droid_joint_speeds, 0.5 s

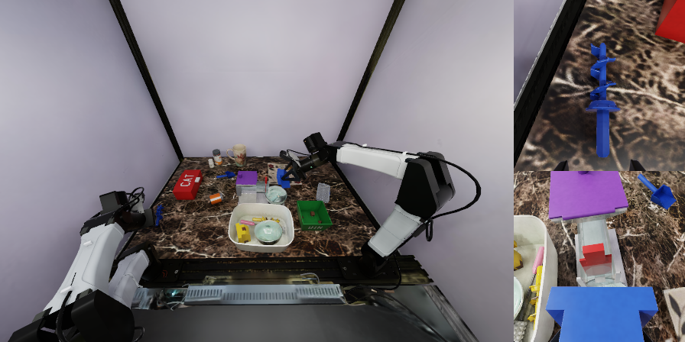R joints 27 96 78 -38 -41 -39, 319 -117 196, 9 78 -62, 98 -17 -7, 42. L joints 31 32 23 -45 7 9, 173 479 81, 55 20 -81, 33 -94 -1, 42. Camera -170 14 643, 76 -1 -65, -1 -100 0

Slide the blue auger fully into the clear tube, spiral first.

[0.00, 0.07, -0.25, 0.55, -0.17, 0.05, 0.67, 0.00, 0.00, 0.00, 0.00, 0.00, 0.00, 0.55]
